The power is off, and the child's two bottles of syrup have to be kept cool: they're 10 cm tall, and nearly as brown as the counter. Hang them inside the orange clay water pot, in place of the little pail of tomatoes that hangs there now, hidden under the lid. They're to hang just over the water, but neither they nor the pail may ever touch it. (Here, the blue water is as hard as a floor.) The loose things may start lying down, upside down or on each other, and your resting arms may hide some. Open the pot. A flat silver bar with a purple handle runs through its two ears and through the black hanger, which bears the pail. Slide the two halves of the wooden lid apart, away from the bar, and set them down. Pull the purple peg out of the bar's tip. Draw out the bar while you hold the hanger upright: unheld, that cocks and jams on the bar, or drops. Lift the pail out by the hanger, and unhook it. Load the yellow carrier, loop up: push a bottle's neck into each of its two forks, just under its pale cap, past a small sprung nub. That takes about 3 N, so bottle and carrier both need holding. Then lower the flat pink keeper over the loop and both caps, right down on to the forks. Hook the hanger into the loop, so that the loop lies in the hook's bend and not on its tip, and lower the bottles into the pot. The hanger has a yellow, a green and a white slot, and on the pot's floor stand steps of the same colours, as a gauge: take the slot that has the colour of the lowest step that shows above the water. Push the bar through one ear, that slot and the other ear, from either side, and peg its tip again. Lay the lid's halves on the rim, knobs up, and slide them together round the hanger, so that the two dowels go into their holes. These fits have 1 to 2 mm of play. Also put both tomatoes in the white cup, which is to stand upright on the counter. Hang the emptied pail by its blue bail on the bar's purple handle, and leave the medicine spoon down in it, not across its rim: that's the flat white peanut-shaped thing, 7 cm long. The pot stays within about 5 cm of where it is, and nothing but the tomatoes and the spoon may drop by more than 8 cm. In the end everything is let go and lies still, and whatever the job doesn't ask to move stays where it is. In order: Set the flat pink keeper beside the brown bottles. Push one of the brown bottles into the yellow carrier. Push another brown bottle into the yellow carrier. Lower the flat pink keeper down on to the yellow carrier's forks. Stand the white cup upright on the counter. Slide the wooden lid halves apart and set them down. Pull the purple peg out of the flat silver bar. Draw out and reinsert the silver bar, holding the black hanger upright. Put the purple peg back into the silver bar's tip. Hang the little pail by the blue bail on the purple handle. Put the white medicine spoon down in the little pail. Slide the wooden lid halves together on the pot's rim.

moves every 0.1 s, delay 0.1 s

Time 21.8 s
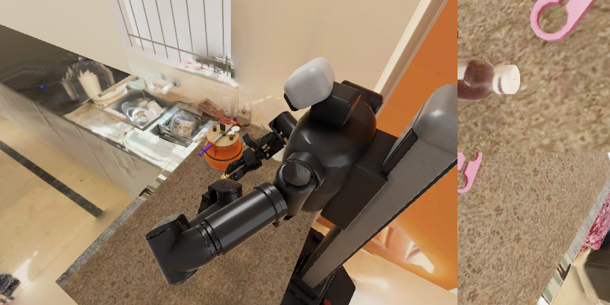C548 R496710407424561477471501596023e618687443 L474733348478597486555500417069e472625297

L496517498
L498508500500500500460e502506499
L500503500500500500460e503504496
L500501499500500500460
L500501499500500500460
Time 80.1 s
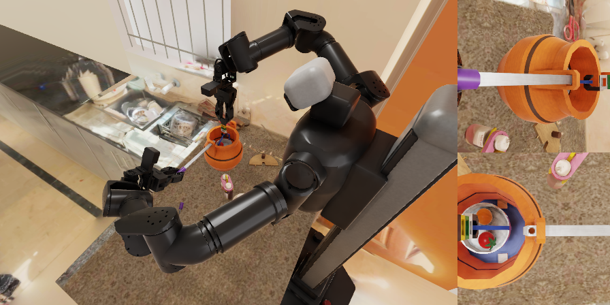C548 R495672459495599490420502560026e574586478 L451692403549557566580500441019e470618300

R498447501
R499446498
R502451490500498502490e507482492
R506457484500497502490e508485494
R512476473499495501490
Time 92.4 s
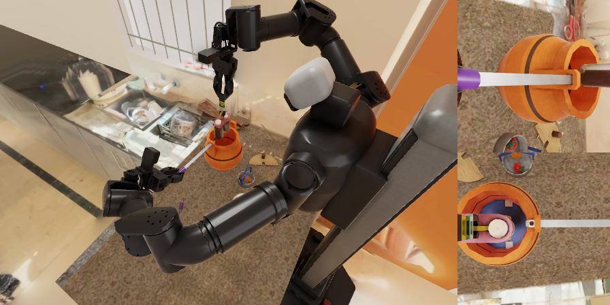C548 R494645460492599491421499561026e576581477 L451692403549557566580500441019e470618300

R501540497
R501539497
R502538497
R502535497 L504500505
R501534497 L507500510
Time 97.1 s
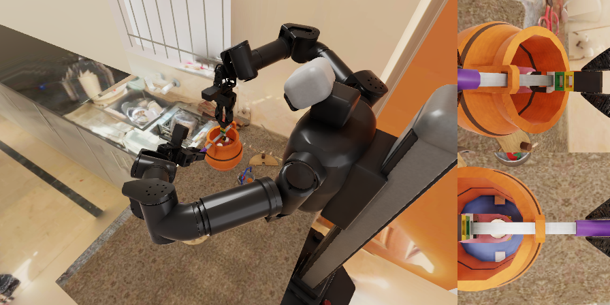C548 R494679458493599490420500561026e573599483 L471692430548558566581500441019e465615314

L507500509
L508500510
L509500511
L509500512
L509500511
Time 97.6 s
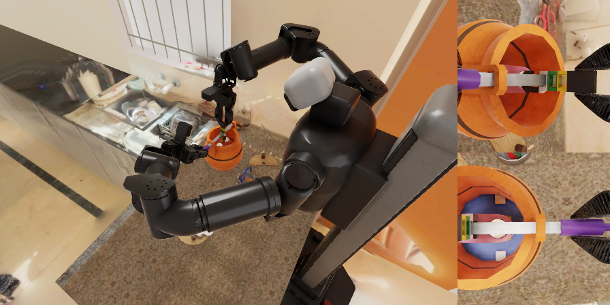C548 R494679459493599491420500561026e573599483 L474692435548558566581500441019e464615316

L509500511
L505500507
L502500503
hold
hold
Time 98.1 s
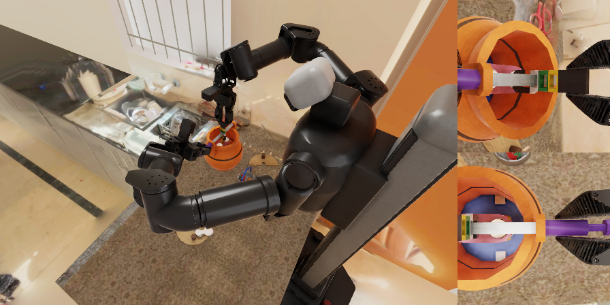C548 R494679459493599491420500561026e573599483 L477692438548558566581500441019e464615319

R500500500500500500517 L501500501500500500518
R500500500500500500517 L501500501500500500519
R500500500500500500515 L501500500500500500516
R501501500500500500507 L501500499500500500507
hold
hold
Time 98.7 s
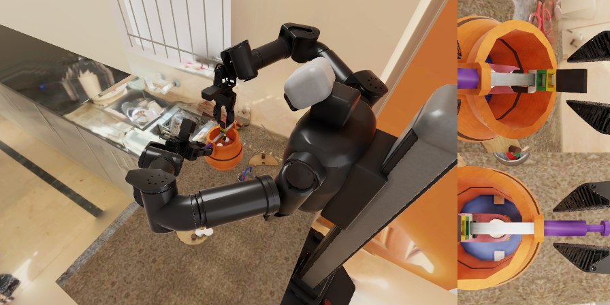C548 R494678458493599490420500560041e573599482 L477692438548558566581500441036e464615319

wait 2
R500495501 L497496496
R500490501 L494493493
R501476503501500499500 L487490484497499501500
R502466504 L482490476495498502500
R503461510504500498506 L476505472486494506500
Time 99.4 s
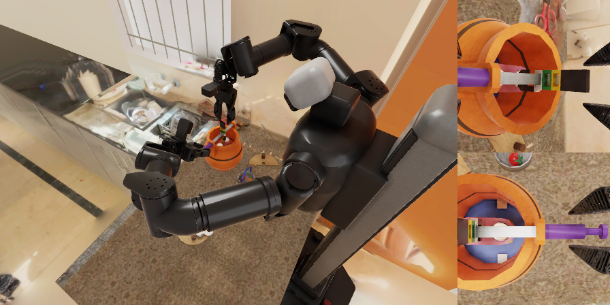C548 R495673458494599490420501560042e573595482 L474689433547561564582499442036e464613317

R507463515506500497506 L475523468476490509500
R508464517507500496510 L477529468472489511500
R509465517507500496507 L477531469470489512500
R505474514505500498507 L477533468469490513506
R503483510504500499500 L476533468469490513506
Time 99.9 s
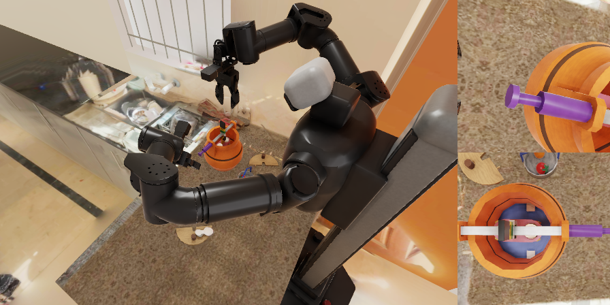C548 R499655465501600499420501560052e575583477 L460703415523591535592491462037e465604323

R502492505 L475534468469489512506
R500496501 L475535468469488512500e504511568
L479532472473490510500e507519561
L485527479478492508500
L489518486485494506500
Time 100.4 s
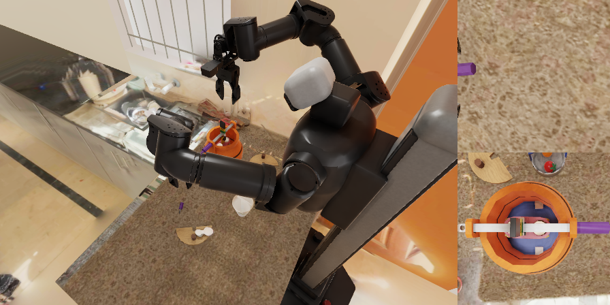C548 R500652467501600501420500560055e576580476 L448719398501599486599497485043e466605351

L494512491491497503500
L496506496496499502500
L499503498
hold
hold
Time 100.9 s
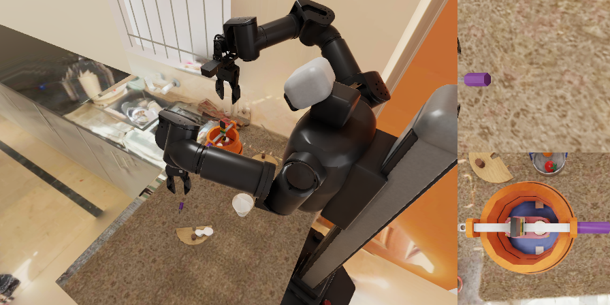C548 R500652467501600501420500560055e576580476 L445723395497597474599501490043e468610361

hold
L501505500
L500509499
L500519496500500499496
L499527493
L500531490499499500492
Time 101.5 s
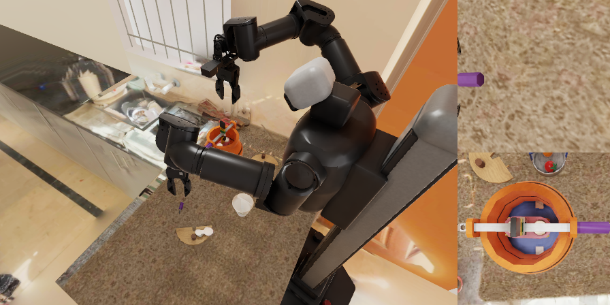C548 R500652467501600501420500560055e576580476 L445728394497597475599500490041e468613361

L499531490500499500494
L500523493500500500494
L500515494
L499507498500500500466
L499503499500500500467
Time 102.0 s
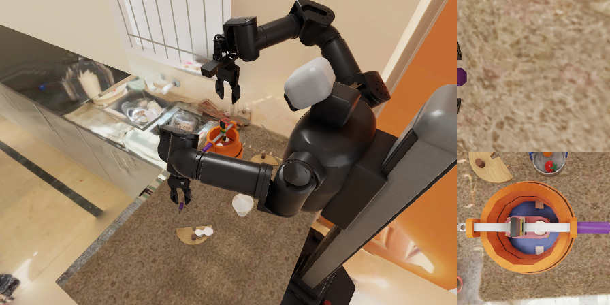C548 R500652467501600501420500560055e576580476 L445739391497597474600500490029e468620361

L499501500500500500477
L499500500500500500485
L499500500500500500485
L500501500500500500485
L500500500
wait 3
L500494500
L500487500
L507474506504499500490
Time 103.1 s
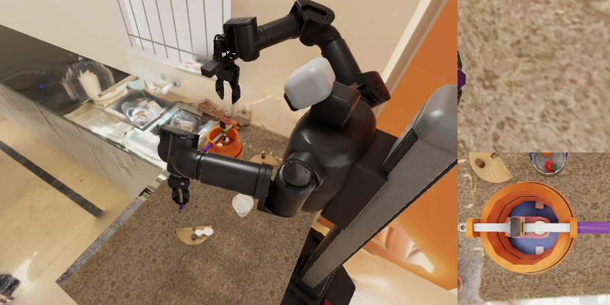C548 R500652467501600501420500560055e576580476 L445738391497597474599500490016e467619360

L515464512508499500490
L528459524516499500490
L537459532521499500490
L542458534523499499490
L543458534523499500490
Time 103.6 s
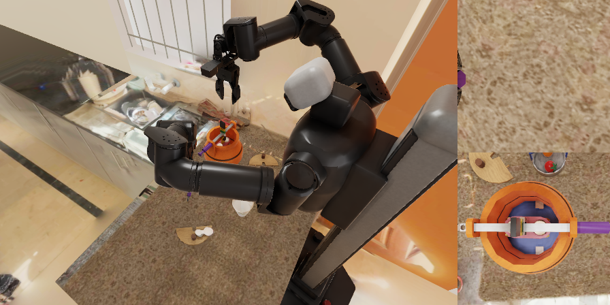C548 R500652467501600501420500560055e576580476 L457722400496600497600503493016e464610345

L543458532522499500490
L542459531522499500490
L542458532522499500490
L543459530522499500490
L543459531522500500490
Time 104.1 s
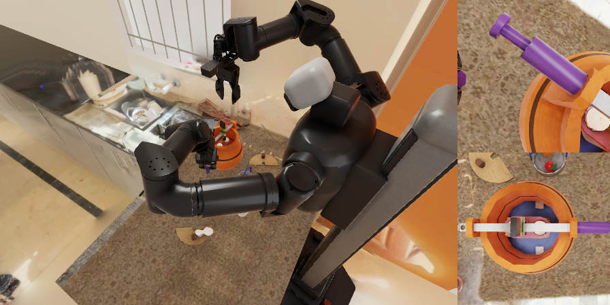C548 R500652467501600501420500560055e576580476 L478701418495593536600507498016e463608326

L544460530521500500490
L542463532521498500490
L540466535522496500490
L537472540522494500490
L537477543522493500490
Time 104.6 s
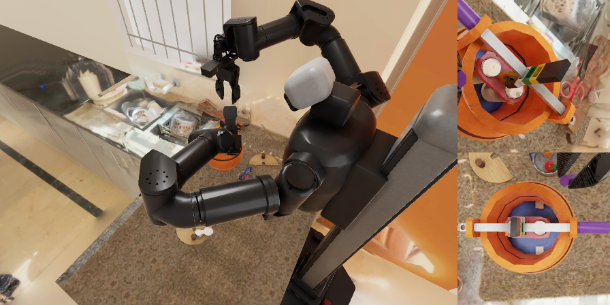C548 R500652467501600501420500560055e576580476 L497682437488571570599508508016e464613324

L533484548521491500490
L531489552521489499490
L528493555521488499490
L527497556520488499490
L516500546515491499490
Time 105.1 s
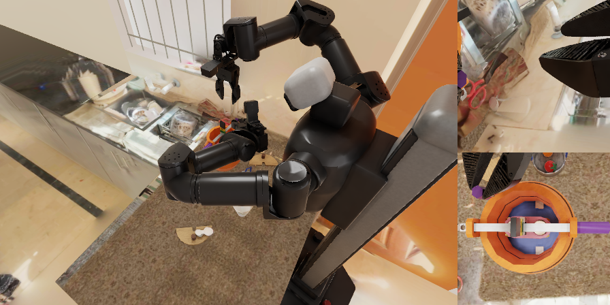C548 R500652467501600501420500560055e576580476 L509672464469536588595502532016e466630349

L506502535510494499490
L489502525505496499490
L482504520
L484506511
L491509504
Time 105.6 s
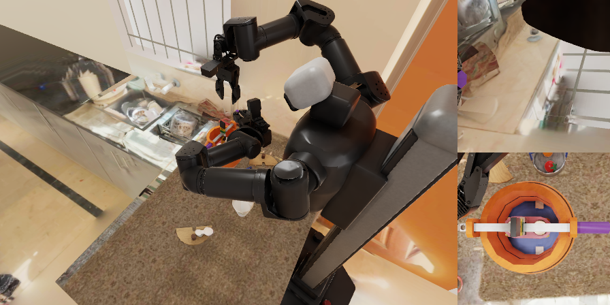C548 R500652467501600501420500560055e576580476 L509673479463526589592497539016e472640362

L498507501
L499503500
hold
hold
L500502501
L500505501
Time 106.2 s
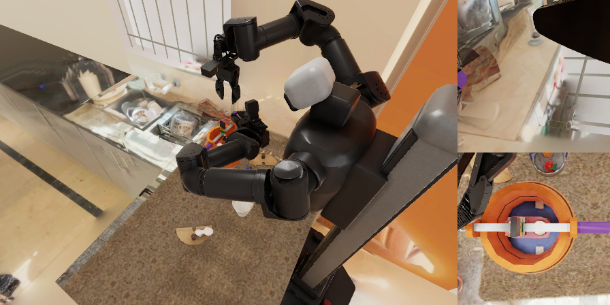C548 R500652467501600501420500560055e576580476 L507676479463526589592497540016e473641362

L500508500
L501509500
L501511500
L500512500
L500513500
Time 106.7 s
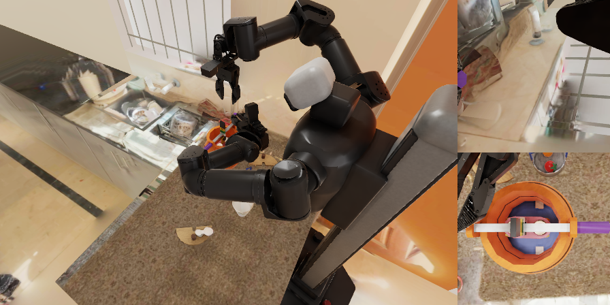C548 R500652467501600501420500560055e576580476 L507679479462525589592496540016e473643362

L502515500
L501507500
L501503500
hold
hold
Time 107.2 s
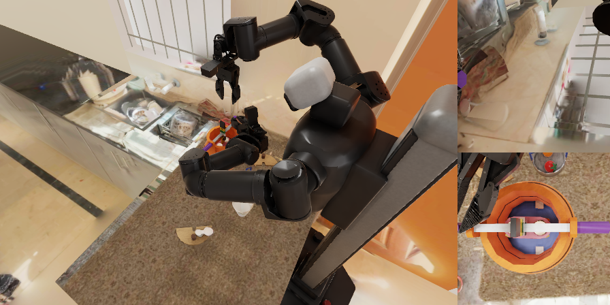C548 R500652467501600501420500560055e576580476 L507683479462526589592497540016e474645361

L501500500500500500515
L501500500500500500515
L501500500500500500512
L500500500500500500505
hold
hold
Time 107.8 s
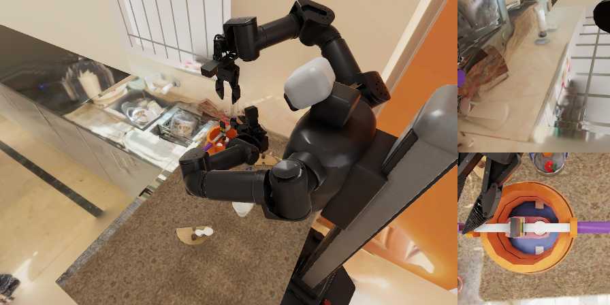C548 R500652467501600501420500560055e576580476 L507683479463526589592497539029e474645361

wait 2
L502495495
L504491489
L509491474497506501500
L513495460494512502500
L515506447491519502508
L517515440488524502508
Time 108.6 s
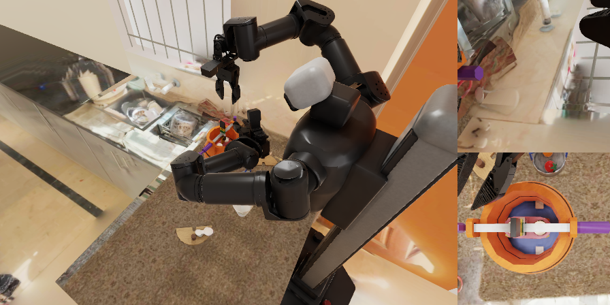C548 R500652467501600501420500560055e576580476 L513681467475530592596500527030e469640351

L508522437486524503509
L502523439487523503505
L491529442487521503500e503476428
L485533444487521503500e510483433
L479535446488520503500
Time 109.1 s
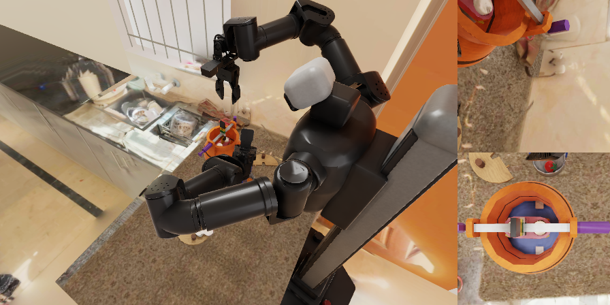C548 R500652467501600501420500560055e576580476 L519694437516552584598505479039e465625319

L477536446488519503500
L478535451488517503500
L480531456490515502500
L485521470493510502500
L489514481496505501500
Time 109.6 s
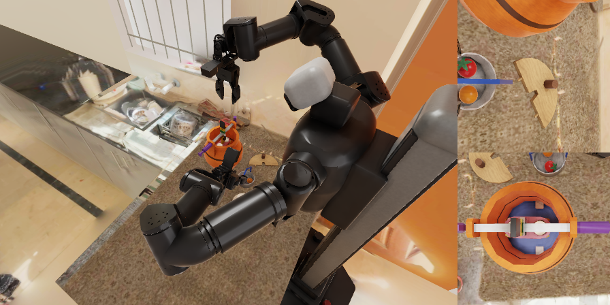C548 R500652467501600501420500560055e576580476 L512711411539568562584501446039e470621300

L495505493498503500500
L496502498
hold
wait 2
L501503503
L503507506500499500500
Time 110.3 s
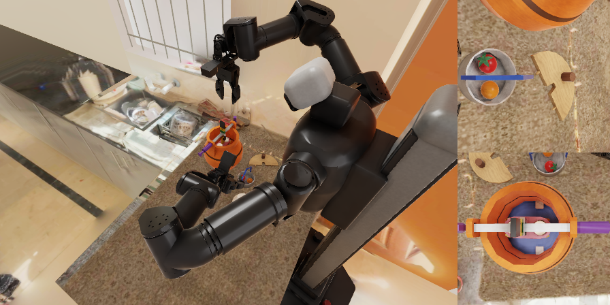C548 R500652467501600501420500560055e576580476 L510714408541570559582499443039e470622299

L509514511500499500494
L512520515500499500494
L514522516500499500490
L514523516500499500493
L512517512500499499493
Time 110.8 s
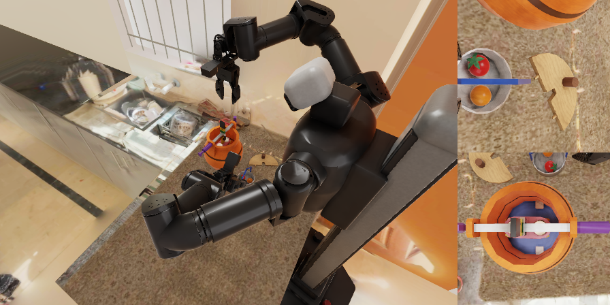C548 R500652467501600501420500560055e576580476 L514722415539570560584500445032e466624310

L508511508
L503505504500500500472
L501502502500500500473
L500500501500500500483
hold
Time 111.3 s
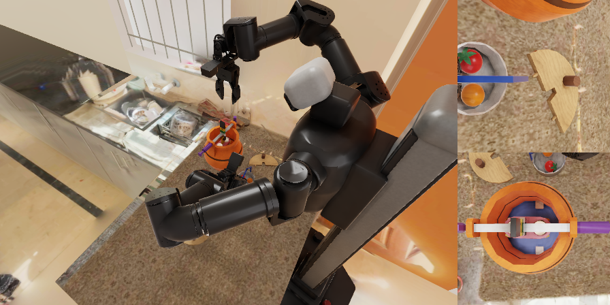C548 R500652467501600501420500560055e576580476 L517726418539570560584500446006e465627316

L500500500500500500495
L500500500500500500495
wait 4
L500494500
L500488500
L495474497501502500495
L490464494501504500495
L473461486501509501495
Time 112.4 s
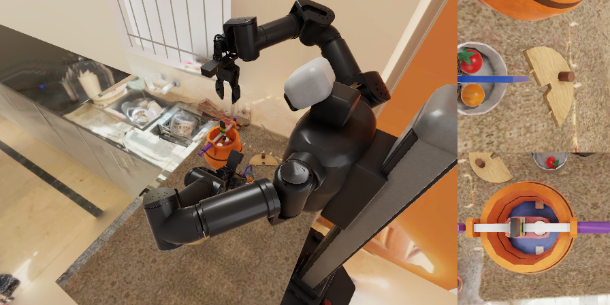C548 R500652467501600501420500560055e576580476 L516720416541570558583499444006e466624312

L462462477502515501495
L454467470502516501495
L456472465501516501495
L463479465500515501495
L470484465500514501495
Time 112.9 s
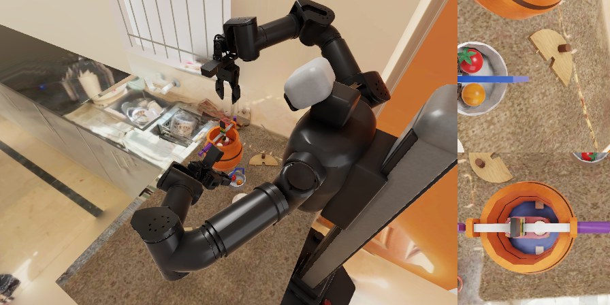C548 R500652467501600501420500560055e576580476 L500703401557570544562499421006e472618296

L480490475501510500495
L486494486501505500495
L494498494
L497499499
hold
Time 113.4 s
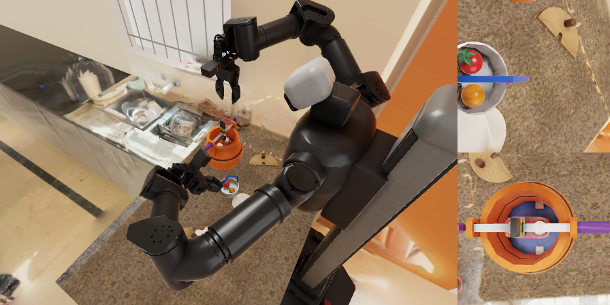C548 R500652467501600501420500560055e576580476 L493700391562570536551499414006e475618292

hold
L503499495
L507499490502499500495
L510497488507499506495
L511495487512499511495
L513489490519500518495
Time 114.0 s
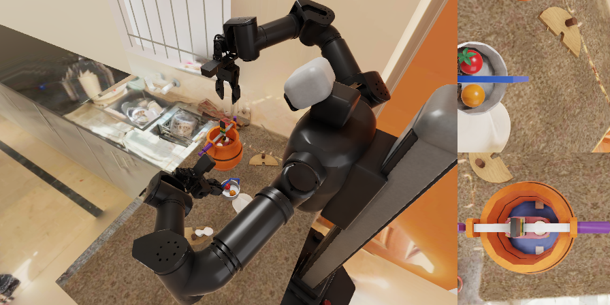C548 R500652467501600501420500560055e576580476 L495699387557571541551508414006e482621284

L512487493523500525495
L515487493524499525495
L516491491524499524495
L515498490521499522495
L515503489519499520495
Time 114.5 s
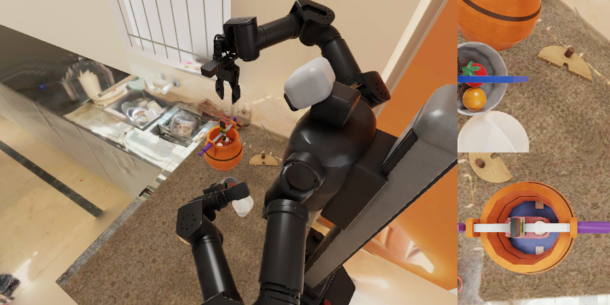C548 R500652467501600501420500560055e576580476 L500695383524568569533562428006e515630263

L515506489519500519495
L515507489518499519495
L513508490518498519495e572519507
L513506491519499518495e571523515
L509506493518498517495
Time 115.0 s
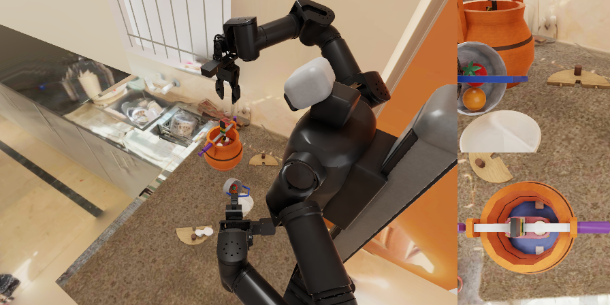C548 R500652467501600501420500560055e576580476 L507698378502545589500589455006e549635261

L507507494517498517495
L507507495516499516495
L506507496516499515495
L506507497516498515495e513508510
L507508497516498515495e504509506
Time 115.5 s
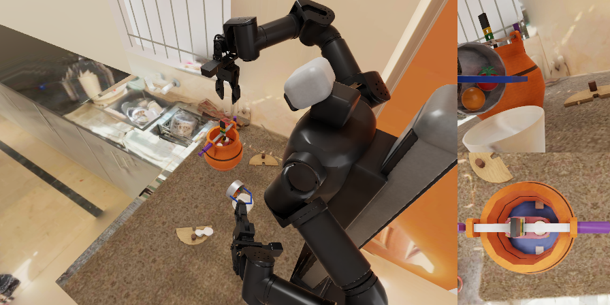C548 R500652467501600501420500560055e576580476 L510701374491516598469594482006e570644271

L512510496515500515495
L510511496514500515495
L506508498511500511495e494516506
L503506500507500506495e488509498
L504503501503501502495
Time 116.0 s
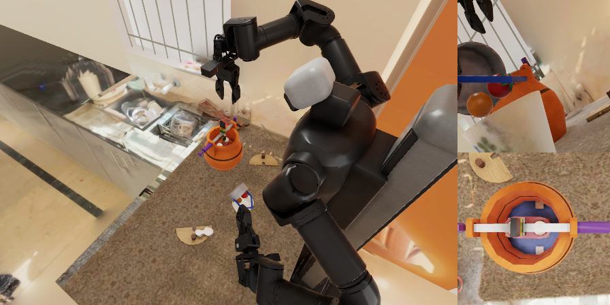C548 R500652467501600501420500560055e576580476 L513705372490490599446584503006e572651275

L503501501
L502499501
L501499501
hold
hold
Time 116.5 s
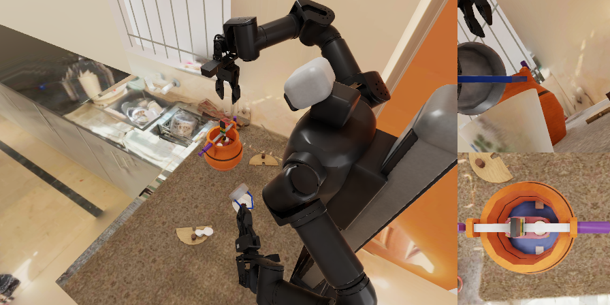C548 R500652467501600501420500560055e576580476 L514706372490489599445584504006e570651274

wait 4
L499497501498500498495
L498495502496500495495
L495489503490500488495
L493485505484500483495e480459473
L493478507481502480495e471452470
L495477508479503477495
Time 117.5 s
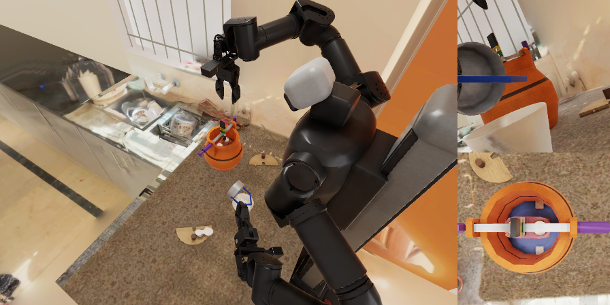C548 R500652467501600501420500560055e576580476 L510701374488508599465593488006e565641267

L493475508479502477495
L492475507479502478495
L482478502486496477495
L472481497493489477495e472477494
L457485488499479474495
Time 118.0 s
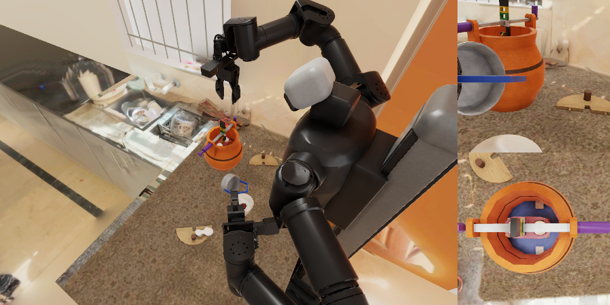C548 R500652467501600501420500560055e576580476 L503689378496541591512591460006e548624258

L448486484503472471496
L443488480504468470495
L444487481504468471495
L446485483504468471495
L448483485505469472495
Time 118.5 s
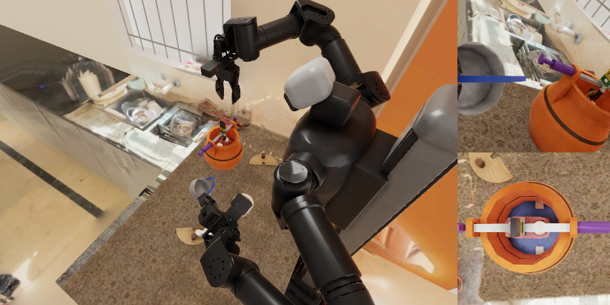C548 R500652467501600501420500560055e576580476 L475682369470544585574567492006e547619258

L456484494505472475495e496517500
L462486502504474478495e480525500
L474489514504478482495
L481492522503482486495
L493498534502485488496
